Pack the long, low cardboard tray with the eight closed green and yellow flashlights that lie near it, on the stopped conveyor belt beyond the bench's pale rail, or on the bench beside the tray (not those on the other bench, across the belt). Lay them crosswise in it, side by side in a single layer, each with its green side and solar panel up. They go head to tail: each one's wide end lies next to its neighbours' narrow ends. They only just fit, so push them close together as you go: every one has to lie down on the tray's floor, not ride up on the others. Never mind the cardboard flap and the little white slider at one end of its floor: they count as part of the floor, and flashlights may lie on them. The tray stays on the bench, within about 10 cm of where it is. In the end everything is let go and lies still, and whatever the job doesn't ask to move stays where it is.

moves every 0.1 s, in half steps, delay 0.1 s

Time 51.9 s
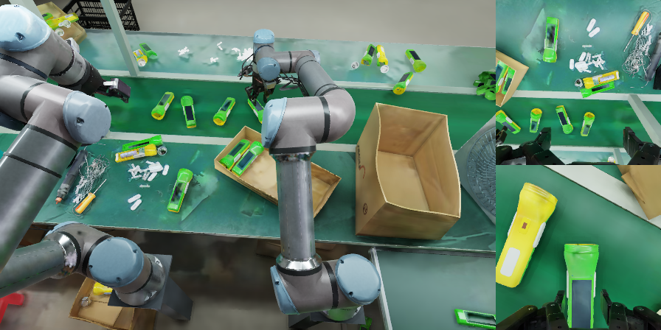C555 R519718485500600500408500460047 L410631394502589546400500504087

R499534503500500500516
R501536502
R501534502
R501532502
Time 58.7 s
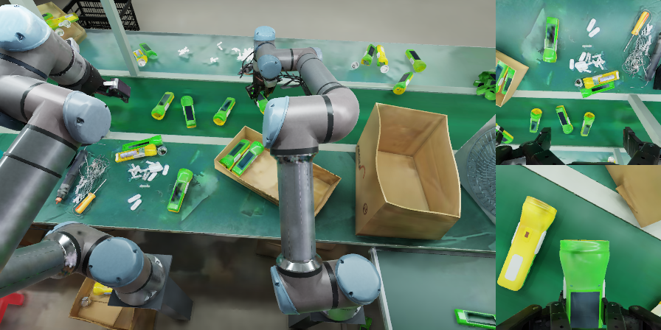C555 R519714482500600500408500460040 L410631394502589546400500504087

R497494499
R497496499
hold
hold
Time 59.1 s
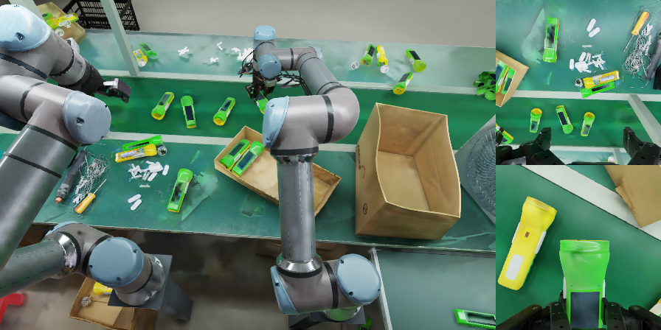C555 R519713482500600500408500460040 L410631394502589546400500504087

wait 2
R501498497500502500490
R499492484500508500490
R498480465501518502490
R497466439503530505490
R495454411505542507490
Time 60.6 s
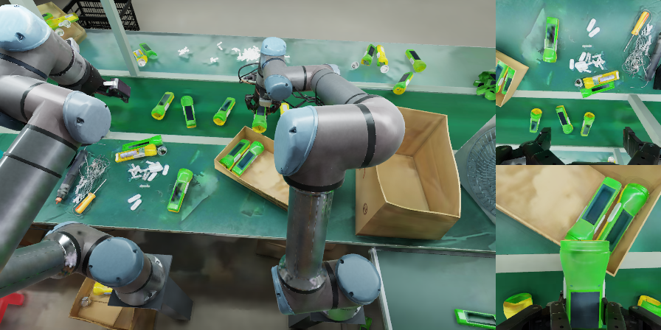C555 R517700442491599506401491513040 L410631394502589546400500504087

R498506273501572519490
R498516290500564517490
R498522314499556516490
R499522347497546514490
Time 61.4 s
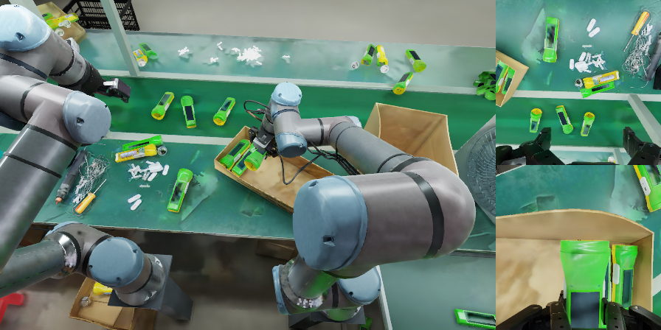C555 R517702400483598512419480555040 L410631394502589546400500504087

R500502490
R501502497
hold
hold
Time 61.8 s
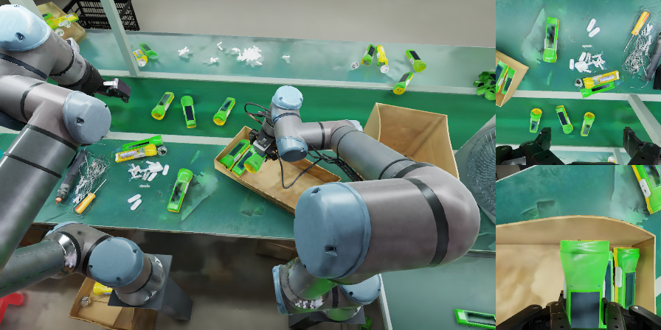C555 R517702398483598512420479557040 L410631394502589546400500504087

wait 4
R498512501
R497524502
R495530503
R492538503
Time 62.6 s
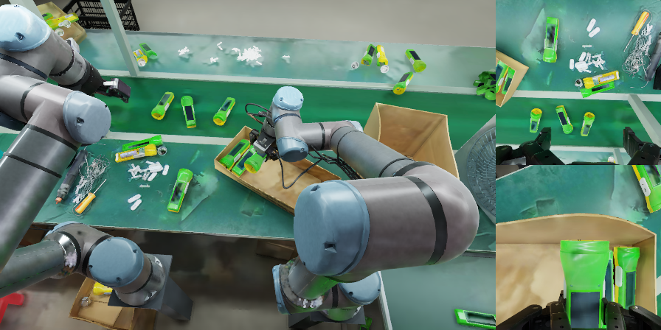C555 R517703399483598512420479557040 L410631394502589546400500504087

R492542503
R492542503
R493544505
R493544505
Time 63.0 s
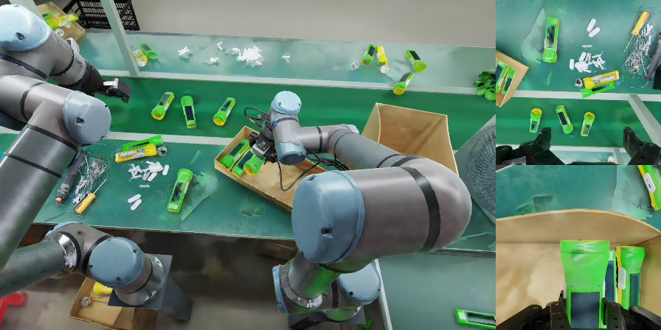C555 R516708399482598512420479557040 L410631394502589546400500504087

R493542505
R493544505
R493544505
R493542505
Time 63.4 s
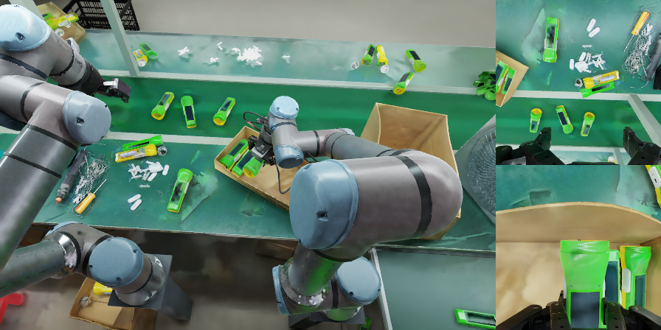C555 R515713400482598512420479557040 L410631394502589546400500504087

R493542505
R495542503
R495542503
R497532502
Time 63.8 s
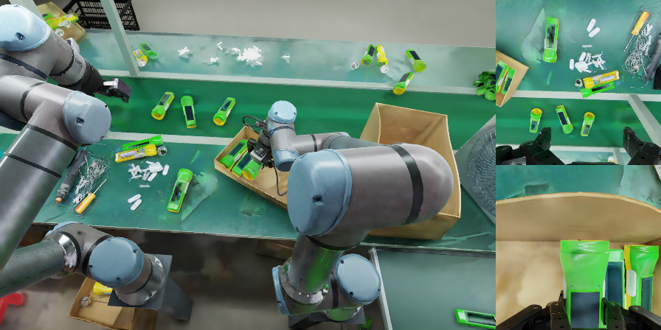C555 R515718401482598512420479557040 L410631394502589546400500504087

R497530502
R497528502
R497528502
R497528502
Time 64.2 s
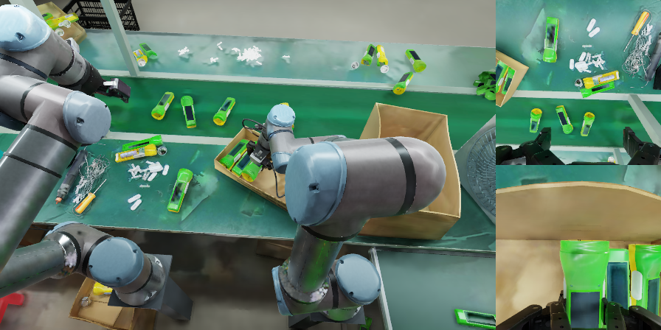C555 R515722401482598512420479557040 L410631394502589546400500504087

R497524502
R495522503
R495520503
R495518503
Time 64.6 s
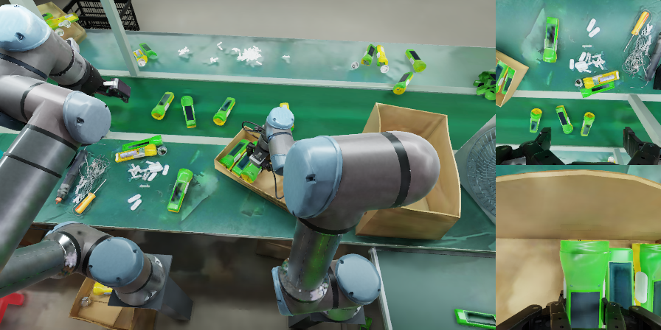C555 R514725402482598512420479557040 L410631394502589546400500504087

R495518503
R495516503
R495514503
R495512503
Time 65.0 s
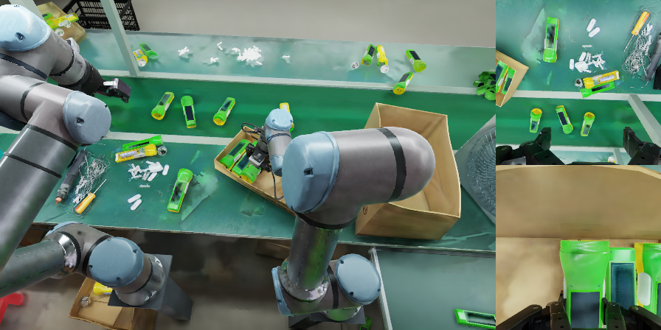C555 R514727402483598512420479557040 L410631394502589546400500504087

R497510502
R495508503
R495506503
R493504505
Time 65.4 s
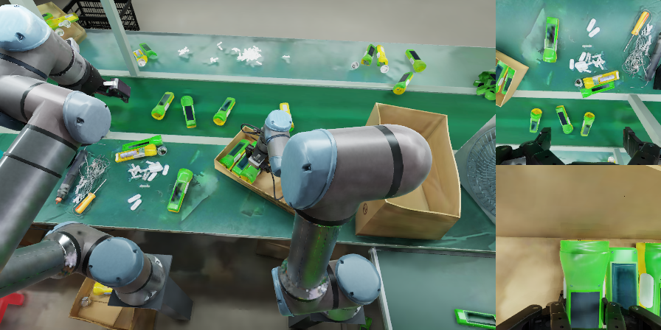C555 R513728402483598512420479557040 L410631394502589546400500504087

R493504505
R493504505
R493504505
R493504505
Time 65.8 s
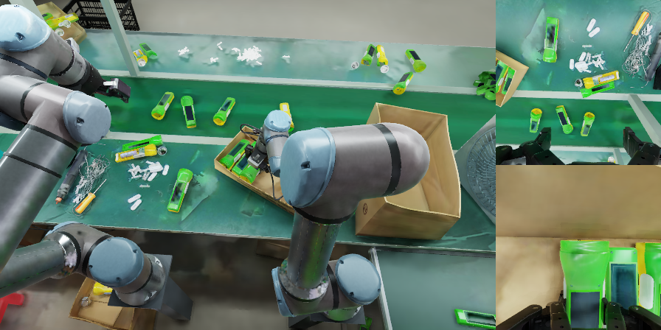C555 R513729403483598512420479557040 L410631394502589546400500504087

R492504506
R492502506
R492502506
R493502505
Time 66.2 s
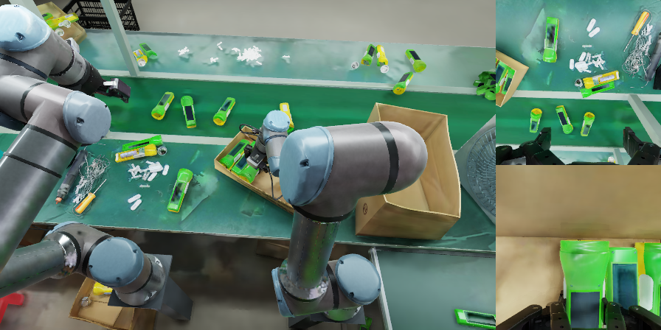C555 R512729403483598512420479557040 L410631394502589546400500504087

R493502505
R495502503
R497502502
hold
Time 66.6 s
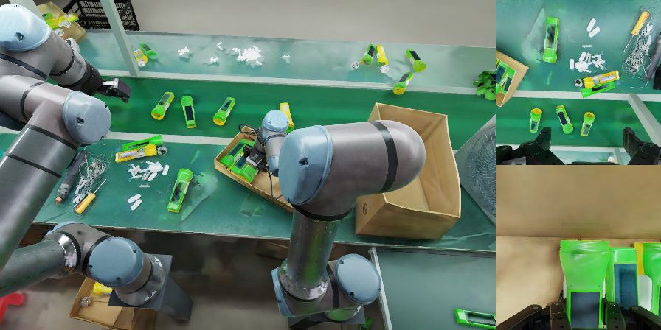C555 R512730404483598512420479557040 L410631394502589546400500504087

hold
hold
R500498500502500499514
R500498500502500499508
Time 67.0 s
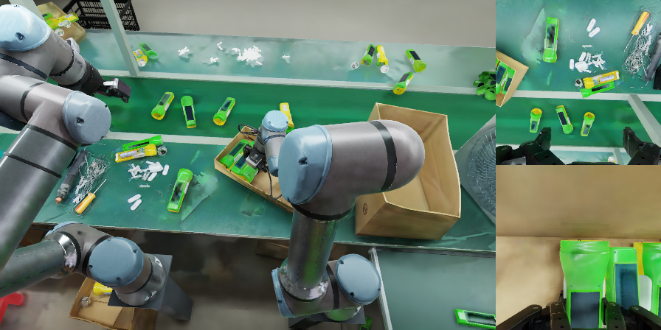C555 R511730404483598512420479557040 L410631394502589546400500504087

R502498499500500500508
R502500499500500500508
R503488498500500500505
R504476495
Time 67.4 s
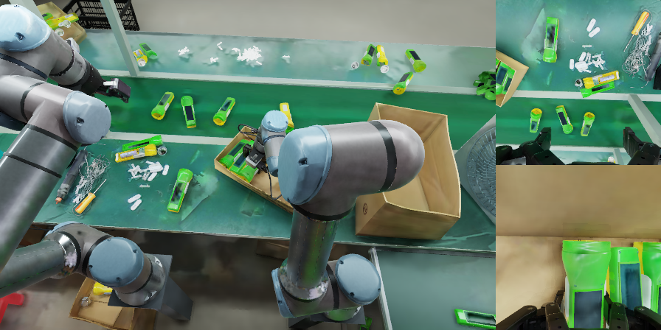C555 R511730404483598512420479557048 L410631394502589546400500504087

R507466493
R508458494
R508454494
R509452496
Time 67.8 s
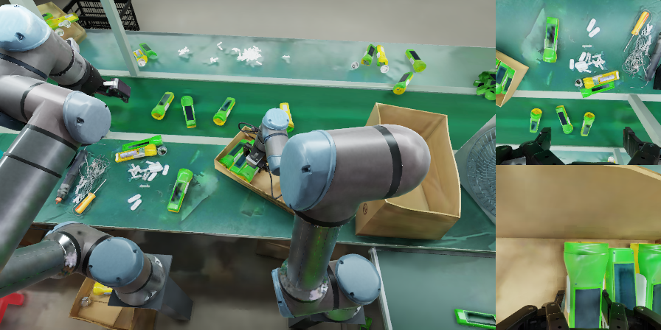C555 R512726403483598512420479557048 L410631394502589546400500504087

R508450497
R509450496
R506460498
R506460498
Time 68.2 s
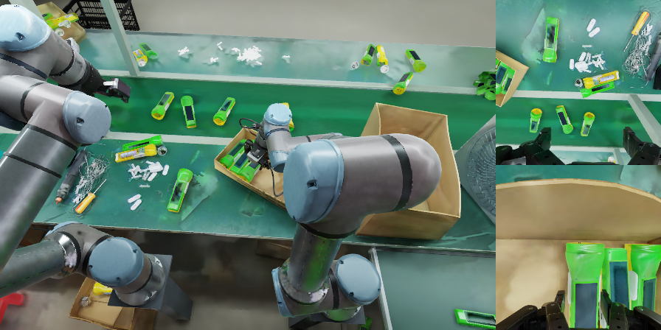C555 R513721403483598512420479557048 L410631394502589546400500504087

R506460498
R508456497
R508452497
R508450497
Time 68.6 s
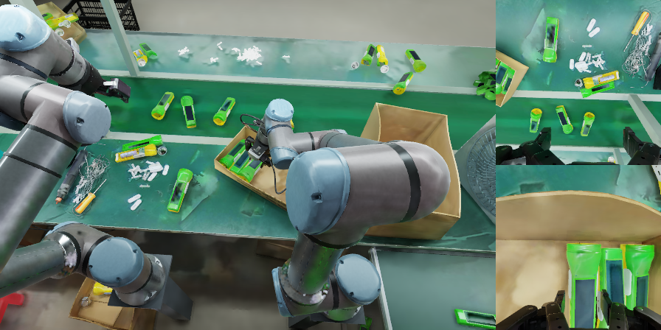C555 R513716402483598512420479557048 L410631394502589546400500504087

R508450497
R509450496
R509450496
R508460497
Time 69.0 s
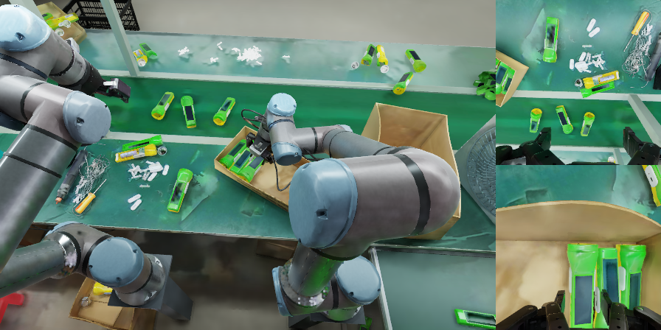C555 R514710401483598512420479557048 L410631394502589546400500504087

R504472499
R503484501
R501490502
R501494502
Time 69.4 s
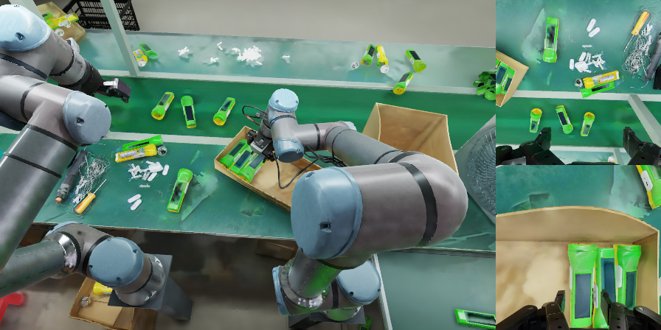C555 R515706401483598512420479557048 L410631394502589546400500504087

hold
hold
hold
hold
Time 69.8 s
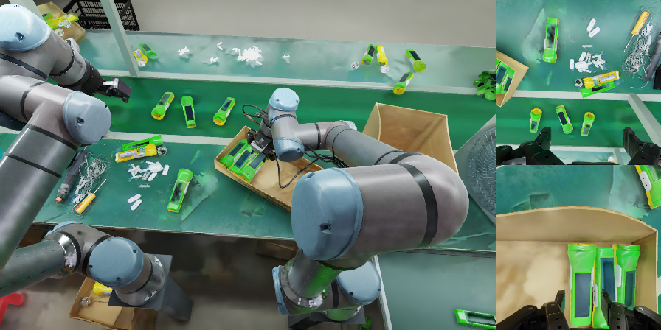C555 R515706401483598512420479557048 L410631394502589546400500504087

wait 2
R501502504497498499500
R505500521496494501500
R512500545493486500500
R523502576488478504500
R534502605483470504500
R548504632481462508500
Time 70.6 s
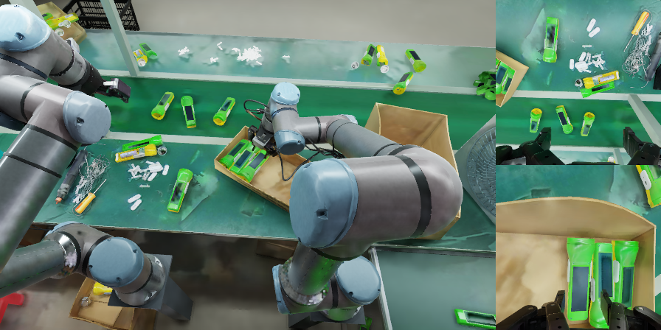C555 R516705406482598509418480553048 L410631394502589546400500504087

R562506654479456512500
R577510668478452518500
R592516675477450523500
R606522675478448528500
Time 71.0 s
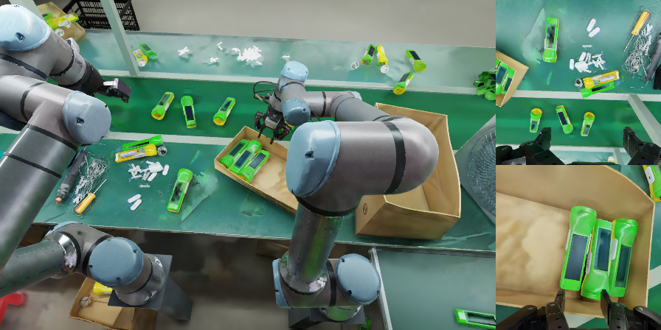C555 R523706424477597497410480540048 L410631394502589546400500504087

R617528669481448532500
R625532659483450536500
R627536645488454540500
R625538628491460540500
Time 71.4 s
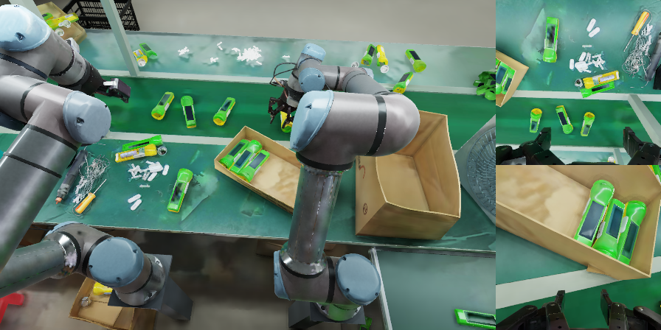C555 R536708444468593483407472522048 L410631394502589546400500504087

R618538608493464539500
R606536587495470535500
R590532567499476530500
R566524547499484523500
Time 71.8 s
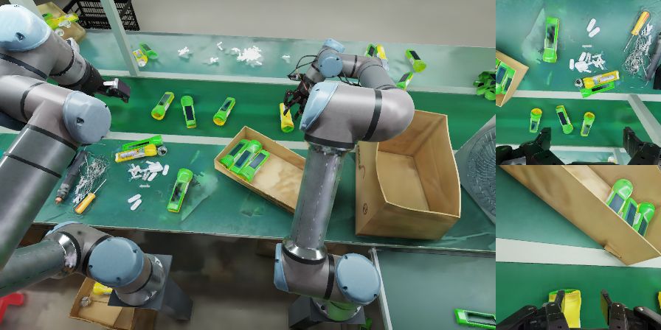C555 R551712458457586474410457509048 L410631394502589546400500504087

R542518529500490514500
R525512515498494508500
R512508506
R505506504
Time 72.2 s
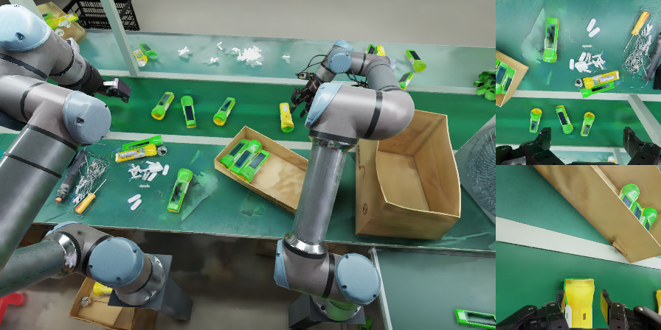C555 R557714463452583472413451504048 L410631394502589546400500504087

R503506501
R500504500
R500504500
hold
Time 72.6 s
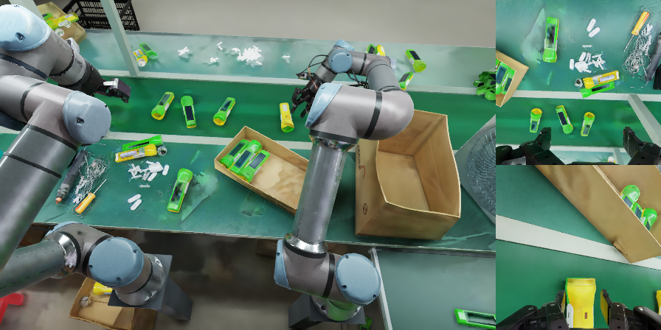C555 R557714463452583471413450504048 L410631394502589546400500504087

hold
hold
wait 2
R495510496500500500523
R490520492500500500523
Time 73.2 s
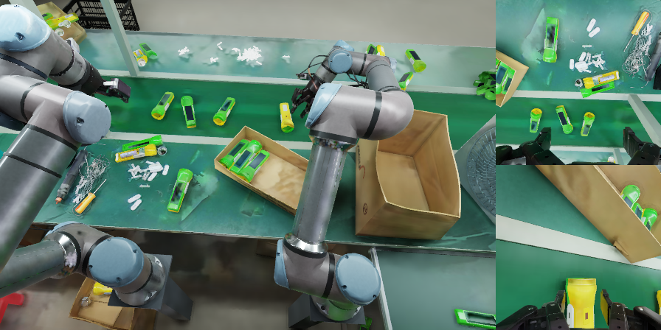C555 R557715463451582471413450504048 L410631394502589546400500504087

R483528490500500500523
R479534488500500500523
R480528489501500502508
R480526489
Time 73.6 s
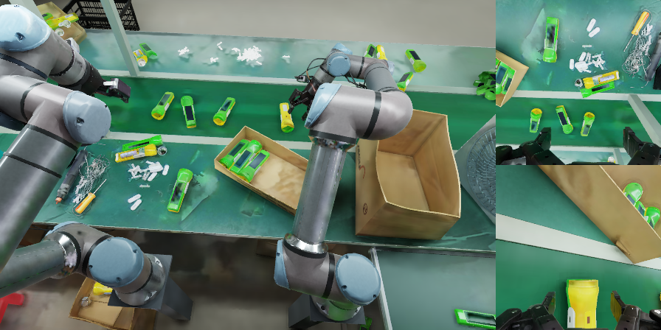C555 R556718462451582471413450504071 L410631394502589546400500504087

R483524490
R483522490
R484518491
R484518491
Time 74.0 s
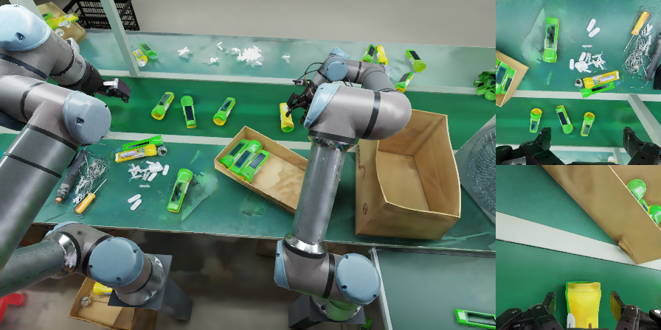C555 R554721461451582471414450504070 L410631394502589546400500504087

R485516493
R485516493
R485514493
R488512494
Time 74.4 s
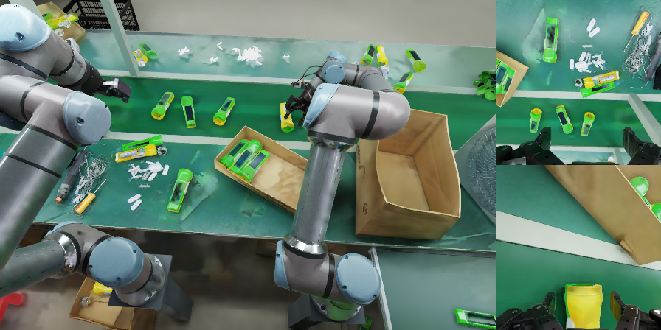C555 R553724460451582471414450504070 L410631394502589546400500504087

R488512494
R489508495
R492508496
R492506496
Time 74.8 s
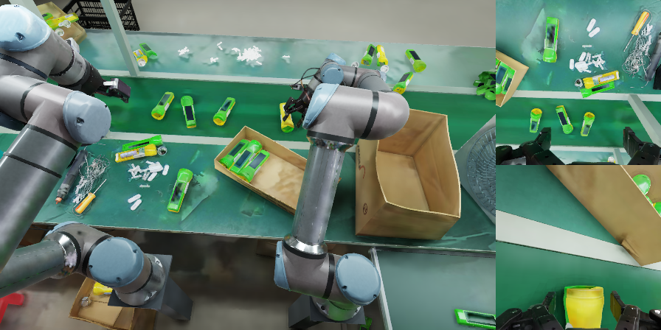C555 R552726459451582471414450504070 L410631394502589546400500504087

R492506496
R492506496
R493504497
R493504497
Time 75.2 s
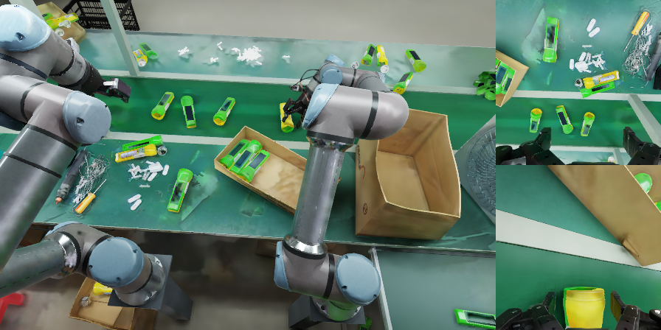C555 R551727459451582471414450504070 L410631394502589546400500504087

R493504497
R493504497
R493504497
R493504497
